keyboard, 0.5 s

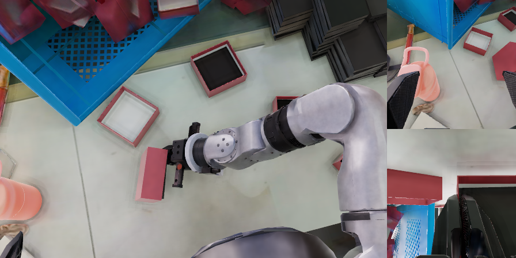R -63 667 130, -73 68 7, -10 -1 -99, 2. L -253 449 -7, 11 58 81, 99 -1 -13, 82. Camera 714, 0 96 26, 100 0 0

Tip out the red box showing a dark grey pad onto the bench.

R> x2
